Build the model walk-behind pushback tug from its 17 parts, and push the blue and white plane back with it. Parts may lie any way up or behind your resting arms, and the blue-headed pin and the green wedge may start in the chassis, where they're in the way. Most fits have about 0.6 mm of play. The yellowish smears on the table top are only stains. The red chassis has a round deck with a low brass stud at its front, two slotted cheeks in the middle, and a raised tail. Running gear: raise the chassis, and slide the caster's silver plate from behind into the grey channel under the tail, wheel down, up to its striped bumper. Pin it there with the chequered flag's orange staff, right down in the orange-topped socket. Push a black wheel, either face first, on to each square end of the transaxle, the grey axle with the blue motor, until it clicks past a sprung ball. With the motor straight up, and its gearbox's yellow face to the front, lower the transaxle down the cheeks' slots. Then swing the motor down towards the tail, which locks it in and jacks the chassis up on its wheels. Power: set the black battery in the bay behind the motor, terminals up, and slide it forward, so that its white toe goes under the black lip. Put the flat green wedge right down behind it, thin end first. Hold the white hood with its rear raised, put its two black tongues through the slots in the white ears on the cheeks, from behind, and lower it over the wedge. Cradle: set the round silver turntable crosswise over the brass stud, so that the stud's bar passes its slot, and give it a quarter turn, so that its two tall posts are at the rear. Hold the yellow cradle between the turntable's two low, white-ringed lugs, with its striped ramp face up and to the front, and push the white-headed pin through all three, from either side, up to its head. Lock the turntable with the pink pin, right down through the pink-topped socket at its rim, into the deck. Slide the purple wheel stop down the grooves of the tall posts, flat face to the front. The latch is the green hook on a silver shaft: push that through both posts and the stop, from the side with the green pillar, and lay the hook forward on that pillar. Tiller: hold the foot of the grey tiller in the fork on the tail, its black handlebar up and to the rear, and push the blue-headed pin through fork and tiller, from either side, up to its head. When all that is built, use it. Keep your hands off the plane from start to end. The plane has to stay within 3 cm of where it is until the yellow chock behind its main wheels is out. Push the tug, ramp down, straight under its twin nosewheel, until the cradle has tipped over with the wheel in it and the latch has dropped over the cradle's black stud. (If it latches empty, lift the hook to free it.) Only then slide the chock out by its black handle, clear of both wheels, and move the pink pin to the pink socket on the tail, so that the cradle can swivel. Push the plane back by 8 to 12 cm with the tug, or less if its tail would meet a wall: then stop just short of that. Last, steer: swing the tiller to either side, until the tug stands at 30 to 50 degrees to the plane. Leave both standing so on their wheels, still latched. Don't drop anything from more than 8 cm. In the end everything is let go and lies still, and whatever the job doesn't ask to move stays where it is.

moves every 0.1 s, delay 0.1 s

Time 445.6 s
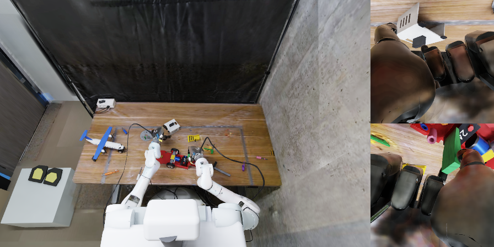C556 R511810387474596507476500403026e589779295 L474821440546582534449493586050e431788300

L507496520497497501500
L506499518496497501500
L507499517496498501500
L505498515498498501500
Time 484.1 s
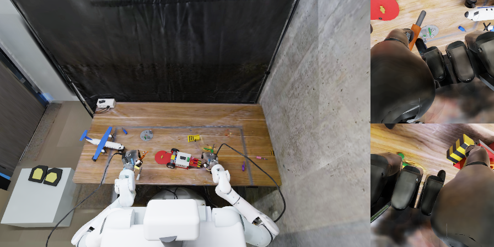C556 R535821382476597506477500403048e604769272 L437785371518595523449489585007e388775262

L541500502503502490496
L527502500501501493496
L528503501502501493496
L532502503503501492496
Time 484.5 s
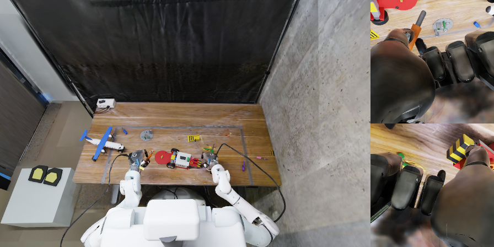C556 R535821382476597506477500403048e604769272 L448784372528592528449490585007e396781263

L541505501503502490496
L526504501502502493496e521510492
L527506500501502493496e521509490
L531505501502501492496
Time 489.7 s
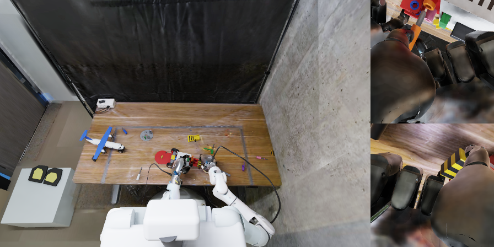C556 R532831382476597506477500403048e600773272 L517813380575549544451497587006e434790252

hold
R500500500500499500460
R500500500500499500460
R501500500500500500461
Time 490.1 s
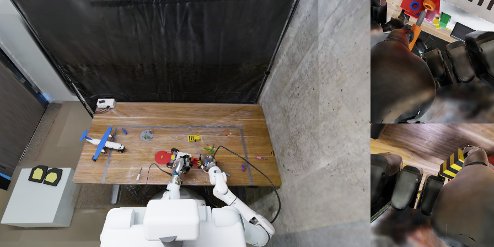C556 R532831383476597506477500403042e600773272 L517813380575549544451497587006e434790252

R500500499500500500461
R500500499500500500461
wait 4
L500500501499498500496
L500501501499496499496
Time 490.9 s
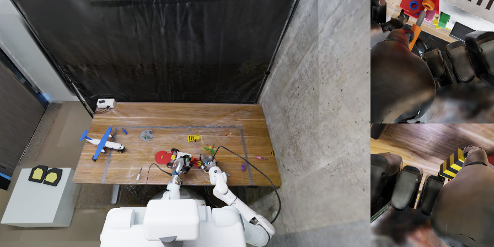C556 R533831382476597506477500403042e600773272 L517813380575549544451497587006e434790252

L501502500499496499496
L502505499499496499497
L502506499
L502507498
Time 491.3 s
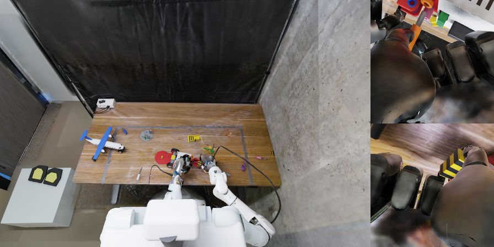C556 R533831382476597506477500403042e600773272 L517813381573548548446497584006e437790252

L501506498
L500505499
L500504499
L499504499
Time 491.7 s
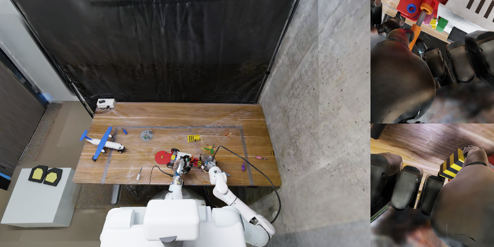C556 R533831382476597506477500403042e600773272 L517815381573548548446498584006e438790252

L499507499
L499510499
L499510499
L500500500500500500497
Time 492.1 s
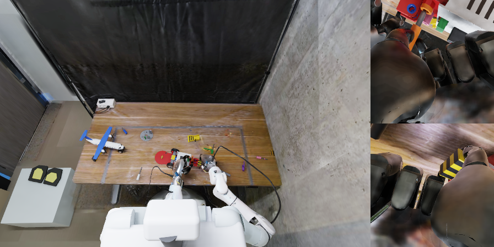C556 R533831382476597506477500403042e600773272 L517815381574547549446497584006e438790252

hold
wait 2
L499502499499500501497
L499502498498499502497
L499502498
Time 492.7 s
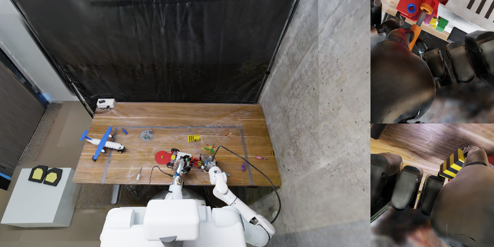C556 R533831382476597506477500403042e600773272 L517815381573547549446497584006e438790252

L500502497
L500502497
L499502498
L499501499
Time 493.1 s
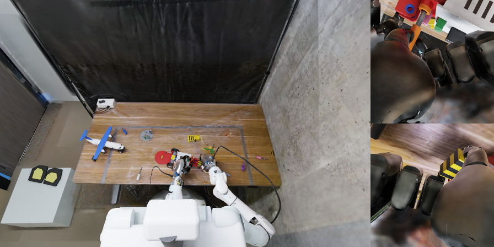C556 R533831382476597506477500403042e600773272 L517815381573548549445497584006e438790251

L499501501
L499501502
L500501502
hold
L501500502
L501500501
L501500500
L500501500
L499502500
L499502500
L500503500
L500503500
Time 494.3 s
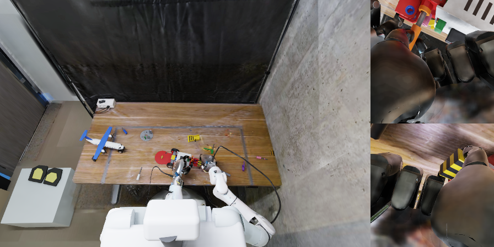C556 R533831382476597506477500403042e600773272 L517816381573548549445498584006e438790251

L499503500
L499503500
L499502500
L499502500
L499502500
L499502500
L499502500
L499499500
L499497500
L499494501
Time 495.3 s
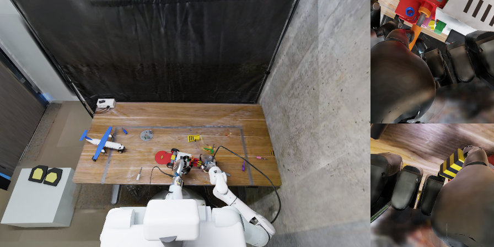C556 R532831382476597506477500403042e600773272 L517816380573549548446498584006e438790251

L500491501
L500493501
L500495500
L501497499
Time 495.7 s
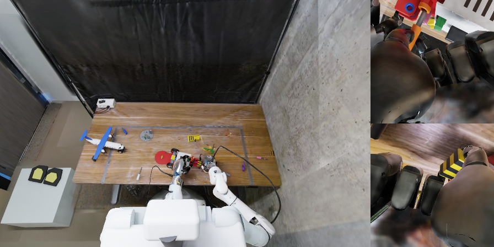C556 R532831382476597506477500403042e600773272 L516815381572549549445498584006e438790251

L501497499
L502497499
L502497500
L501498500
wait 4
Re500500501 Le495501504
L501500500501499498497
L500501500502498496497
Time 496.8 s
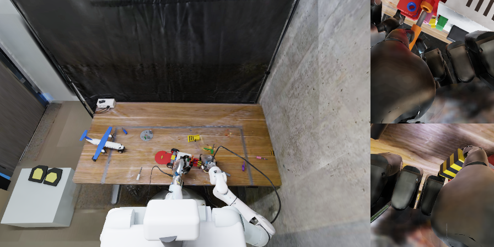C556 R532831382476597506477500403042e600773272 L517814381573548549445498584006e438790251

L500505499501498497497
L498507500
L498506500
L498504501
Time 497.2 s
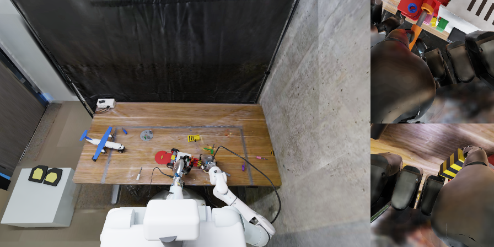C556 R532831382476597506477500403042e600773272 L517815380573545551444498583006e438790251

L498504501
L498505501
L498508501
L498511501
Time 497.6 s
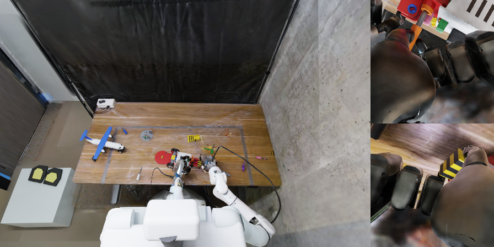C556 R533831382476597506477500403042e600773272 L517815380573545551444498583006e438790252

L500500500500500500497
L500500500
hold
hold
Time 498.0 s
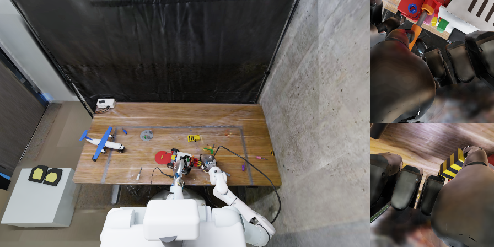C556 R533831382476597506477500403042e600773272 L517815381574544551444497583006e438790252

hold
L499502500
L498503500499499499497
L497503499
L498502498
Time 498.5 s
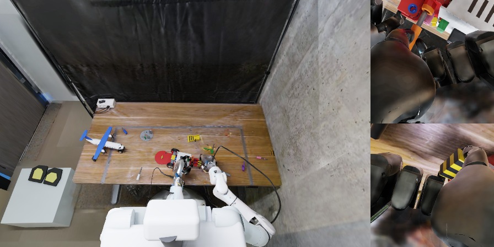C556 R533831382476597506477500403042e600773272 L517815381574544551444498583006e438790252

L497502498
L496502499
L496502501
L497501502
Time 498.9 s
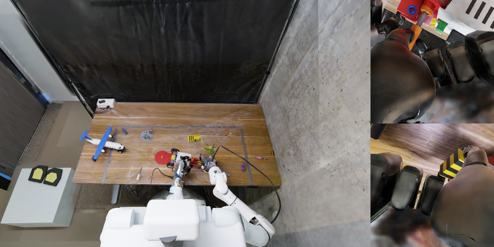C556 R533831382476597506477500403042e600773272 L517815380574544551443499582005e438790251

L498500502
L499500503
L500500502
L501500502
L501500501
hold
L499501500
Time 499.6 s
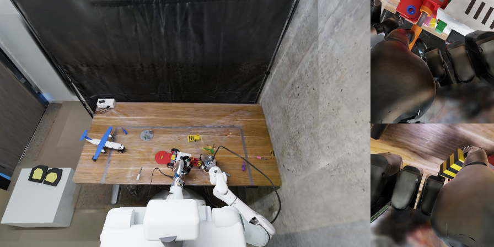C556 R533831382476597506477500403042e600773272 L517816381574544551443499582005e438790252

L498502500
L498503500
L498503500
L498503500
L499503500
L499503500
L498503501
L498502501
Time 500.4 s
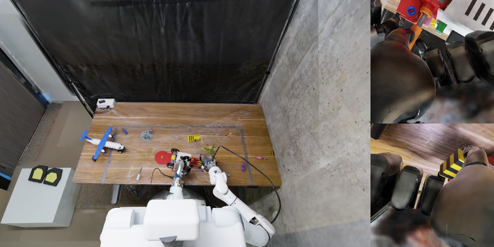C556 R533831382476597506477500403042e600773272 L517816380574544551443499582005e438790252

hold
L499502501
L499505501
L499505501
L500504501
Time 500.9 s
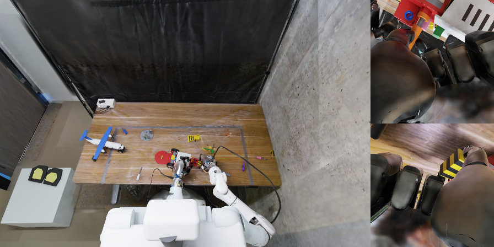C556 R532831382476597506477500403042e600773272 L517818380574544551443499582005e438790252

L500505501
L500504501
L500502501
hold
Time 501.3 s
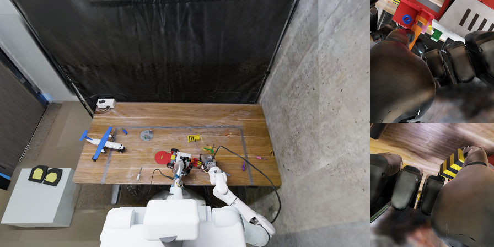C556 R532831382476597506477500403042e600773272 L517819380574544551443498582005e438790252

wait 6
R499500501
R497500501
R496500501
R495500501
R496500501 L501502500
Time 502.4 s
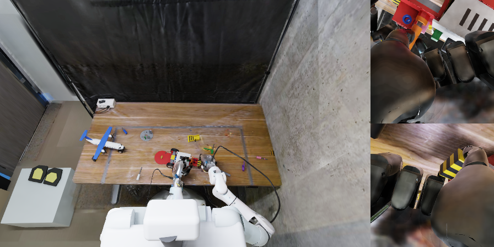C556 R532831383476597506477501403042e600773273 L516819381573544552443498582005e438790252

R497500501 L502503500
R498500500 L502505499
R498500499 L502506499
R498500499 L503507498
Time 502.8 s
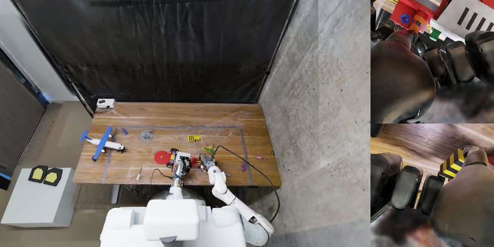C556 R532831383476597506477501403042e600774273 L516820381573544552442498582000e438790253

R500500499 L505503497
L505504497
R500500500 L500500500500500500500
L500500500
